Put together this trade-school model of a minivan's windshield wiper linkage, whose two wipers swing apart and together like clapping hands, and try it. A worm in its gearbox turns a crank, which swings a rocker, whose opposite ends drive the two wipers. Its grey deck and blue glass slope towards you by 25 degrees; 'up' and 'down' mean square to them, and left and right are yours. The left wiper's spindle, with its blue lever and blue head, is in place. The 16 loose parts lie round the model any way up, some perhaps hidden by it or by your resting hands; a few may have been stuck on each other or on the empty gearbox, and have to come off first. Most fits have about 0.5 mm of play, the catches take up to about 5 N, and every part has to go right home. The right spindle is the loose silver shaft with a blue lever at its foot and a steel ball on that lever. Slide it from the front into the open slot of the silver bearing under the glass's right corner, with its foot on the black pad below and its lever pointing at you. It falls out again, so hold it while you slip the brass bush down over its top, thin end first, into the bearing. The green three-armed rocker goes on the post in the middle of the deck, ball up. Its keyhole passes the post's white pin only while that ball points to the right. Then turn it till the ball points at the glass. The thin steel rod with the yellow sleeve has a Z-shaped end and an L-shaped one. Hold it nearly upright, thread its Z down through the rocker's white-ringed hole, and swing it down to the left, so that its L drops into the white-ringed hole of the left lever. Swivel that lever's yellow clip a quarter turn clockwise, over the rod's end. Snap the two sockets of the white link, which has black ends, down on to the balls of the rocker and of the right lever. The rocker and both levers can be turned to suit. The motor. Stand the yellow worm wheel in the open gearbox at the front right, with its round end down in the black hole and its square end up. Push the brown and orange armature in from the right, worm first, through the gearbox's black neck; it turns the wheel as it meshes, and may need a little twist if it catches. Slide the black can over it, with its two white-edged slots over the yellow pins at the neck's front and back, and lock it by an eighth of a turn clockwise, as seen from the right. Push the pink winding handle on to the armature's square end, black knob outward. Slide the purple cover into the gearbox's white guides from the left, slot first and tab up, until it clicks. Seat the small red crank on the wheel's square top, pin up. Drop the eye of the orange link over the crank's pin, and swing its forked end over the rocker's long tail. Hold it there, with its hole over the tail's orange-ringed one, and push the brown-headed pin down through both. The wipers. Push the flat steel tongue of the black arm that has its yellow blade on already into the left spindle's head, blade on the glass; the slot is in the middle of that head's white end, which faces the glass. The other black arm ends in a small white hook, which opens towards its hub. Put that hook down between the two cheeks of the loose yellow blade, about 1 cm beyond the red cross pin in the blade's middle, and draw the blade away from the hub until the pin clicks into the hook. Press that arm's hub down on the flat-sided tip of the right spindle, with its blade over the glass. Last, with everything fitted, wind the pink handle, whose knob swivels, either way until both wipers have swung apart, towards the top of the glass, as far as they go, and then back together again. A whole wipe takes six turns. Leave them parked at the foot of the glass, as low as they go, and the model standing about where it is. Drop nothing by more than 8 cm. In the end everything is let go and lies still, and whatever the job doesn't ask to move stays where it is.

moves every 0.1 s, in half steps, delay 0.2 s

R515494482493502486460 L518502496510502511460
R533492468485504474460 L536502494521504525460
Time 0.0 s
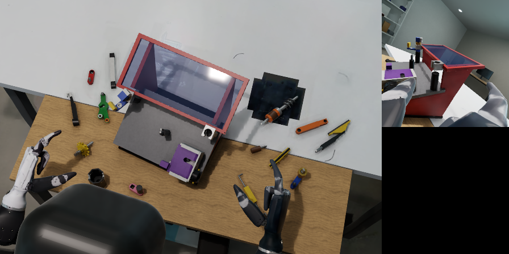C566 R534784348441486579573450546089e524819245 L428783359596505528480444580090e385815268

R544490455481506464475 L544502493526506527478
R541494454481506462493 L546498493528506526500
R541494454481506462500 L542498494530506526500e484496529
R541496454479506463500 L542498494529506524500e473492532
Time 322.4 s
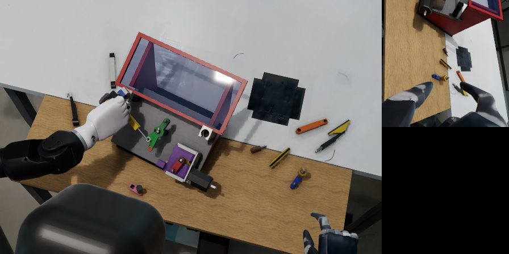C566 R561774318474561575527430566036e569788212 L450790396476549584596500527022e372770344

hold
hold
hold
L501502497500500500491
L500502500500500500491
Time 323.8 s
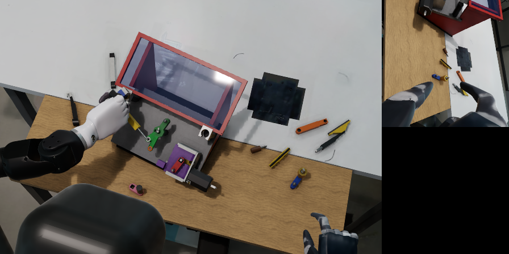C566 R561774318474561575527430566036e569788212 L450790396476549584596500527009e371769344

L499498503507532514495
L494498506510530516495
L494498506510530516496
L494498506510530516496e482444502
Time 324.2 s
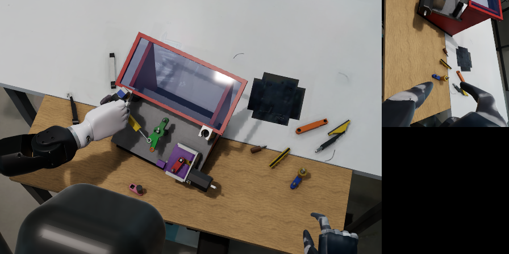C566 R561774318474561575527430566036e569788212 L451790395490545589599506508009e368765343

L494498506510530516496e485440505
L492498507508530518496
L492494509510528516496
L494498506510528516496
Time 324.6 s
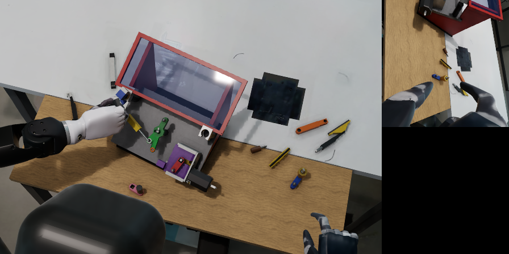C566 R561774318474561575527430566036e569788212 L452790395508540591598515485009e364756343

L494498506510530516496e500458506
L494498506508530516496e503454509
L494498506508530516496
L496494506510530516496
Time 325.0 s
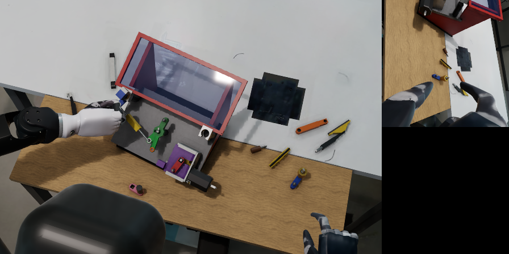C566 R561774318474561575527430566036e569788212 L452790395527536589589527462009e364750344

L497496503509530514496
L499498503509532514496
L500498500507532514496e518470515
L500500500507532514496e520468516
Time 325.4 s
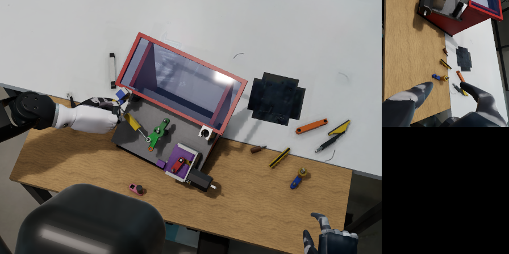C566 R561774318474561575527430566036e569788212 L452790396541534584577536448009e366745346

L500500500510532516496
L501496502510532516496
L500498500507532514496
L498500501507532514496
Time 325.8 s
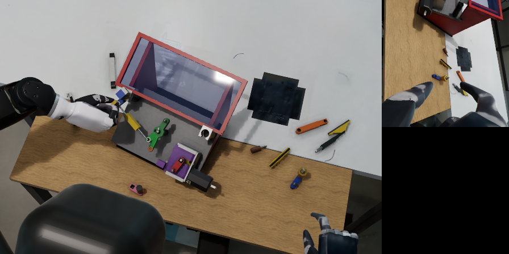C566 R561774318474561575527430566036e569788212 L452790396556535575559546434009e370741349

L497502499507534514496
L499502498508534516496
L501502496504522511496e523478513
L502502493501508504496e511482507
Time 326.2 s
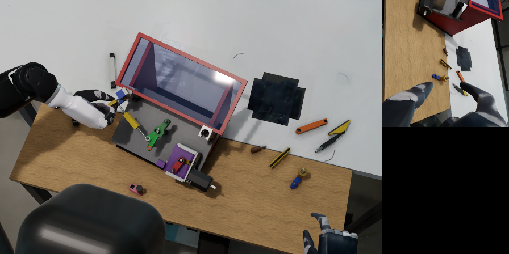C566 R561774318474561575527430566036e569788212 L452789396568537563539555426009e374739352

L501502491
L504500492
L504500492
L503502490
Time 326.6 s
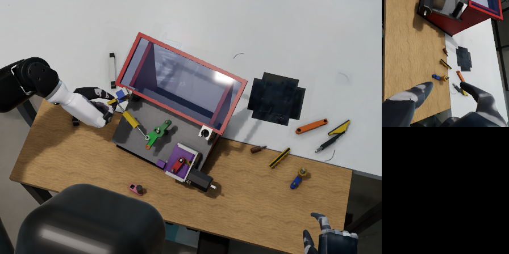C566 R561774318474561575527430566036e569788212 L451789397570538561533558425009e377737353

L501502491
L502502493
L504500492
L502500493
L502500493
L502500493
L502500493
L502500493497498497496
L501500496494492496496
L501498496496490495496
L499500498496488495496
L499500498496486493496e492488494
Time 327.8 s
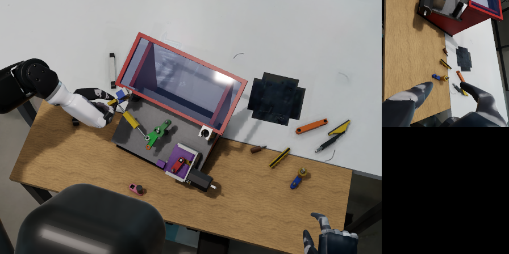C566 R561774318474561575527430566036e569788212 L451789397569538562536556426008e376736353

L498500501496486493496e492486494
L494502502499492498496
L494502502
L494500502
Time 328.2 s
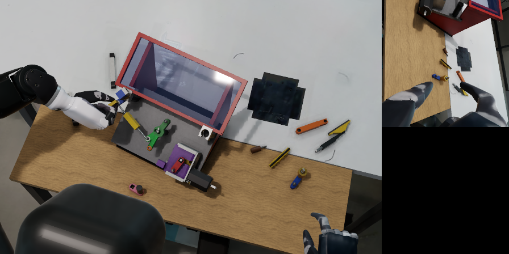C566 R561774318474561575527430566036e569788212 L452790396565536566545552427008e374736352

L494500502
L495502504
L494502502
L494500502
L495500504
L495500504
L494502502
L494502502
L494502502
L494502502
L495500504501500502525
L495500504501500502525
L495502504501498502514
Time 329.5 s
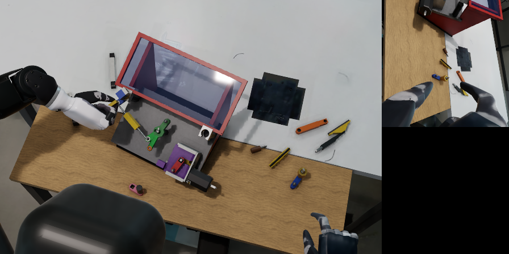C566 R561774318474561575527430566036e569788212 L452790396565536567545552428010e374735352

L494498513
L496498512
L497498510
L498500505
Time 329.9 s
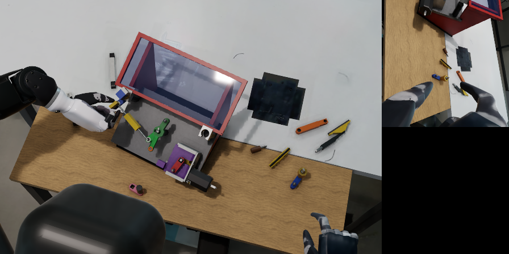C566 R561774318474561575527430566036e569788212 L452790394566537565544552426023e374735352

L497494499
L494486494
L490474489
L489466485
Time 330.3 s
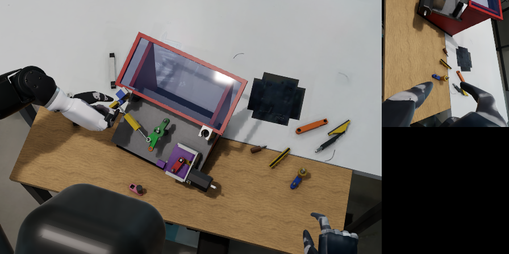C566 R561774318474561575527430566036e569788212 L451790395565537566544552427023e373735351

L492474490
L499488496
L502496499
L501496497
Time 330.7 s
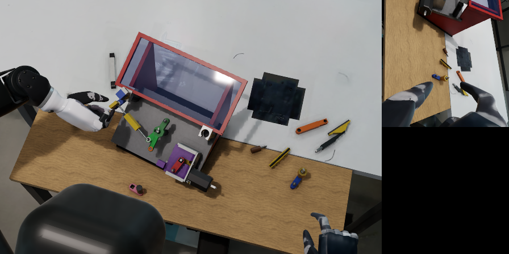C566 R561774318474561575527430566036e569788212 L449786393565537567544553428023e371732349

L501498497
L502498499
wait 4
R501516515496492489489 L492486488495496498514
R503532528492484475489 L482476479492494494514
R508536535489482468495 L477478482485488488508
R511532539490482465500e532490544 L477490489477482482500
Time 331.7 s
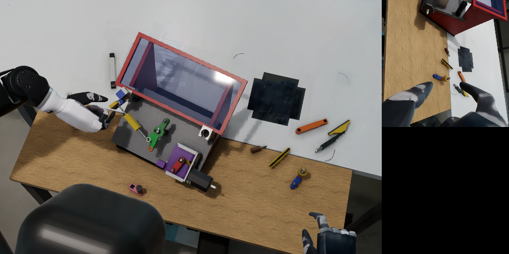C566 R561779320474565571519431570030e571787214 L448783390564538566547549426033e369732348

R509530539490482465500e531492547 L477498489473480482500
R508528542491482467500 L475506488471480484500
R508526542491482467500 L475506488473478484500
R510524543493482467500 L476506485473478484500
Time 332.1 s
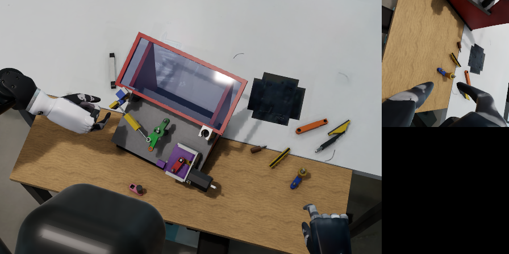C566 R562786326481575564497435576030e576785220 L446780388562541567560531426033e365731345

R510524543493482467500 L473508484473480482500
R510524543493482467500 L474506486473480482500
R511522545493482467500 L474506486473480484500
R509522545493482467500 L476504485473480484500
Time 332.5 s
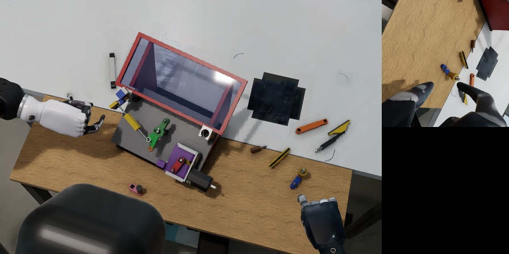C566 R562794333491583555473444579030e581783229 L442780385558546567573509432033e360733341

R510520547495482466500 L476504485473480482500
R510520547493480467500e530462562 L476504485475480481500
R508522548493482468500e532456563 L473506484473480484500
R517510551497482465500 L473506484473480484500
